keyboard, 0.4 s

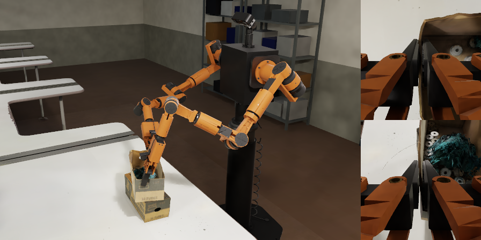R -116 748 1534, 19 59 -79, -95 -9 -29, 3. L -145 731 1282, -34 94 -7, -21 0 98, 3. Camera 926, 0 34 94, 100 0 0

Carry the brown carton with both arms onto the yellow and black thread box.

R> a1 r1 z23 L> a1 r1 z23
